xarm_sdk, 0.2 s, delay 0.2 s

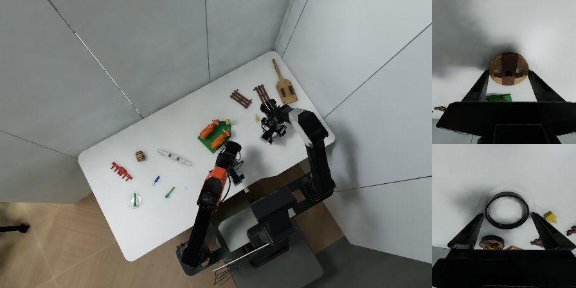R 346 -288 18, 1 0 -100, 89 46 1, 94. L 284 11 18, 0 -1 -100, -11 99 -1, 73. Camera 119 148 1462, 20 -10 -98, -46 -89 0
right.set_servo_cartesian([346.3, -287.6, 18.2, 179.6, 0.3, 117.6])
right.set_gripper_position(843)
left.set_servo_cartesian([283.8, 10.6, 18.0, -179.5, 0.2, -173.7])
left.set_gripper_position(657)

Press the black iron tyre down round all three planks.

right.set_servo_cartesian([346.0, -288.5, 16.7, 179.7, 0.2, 117.6])
right.set_gripper_position(363)
left.set_servo_cartesian([283.5, 12.0, 16.0, -179.9, 0.1, -173.7])
left.set_gripper_position(293)
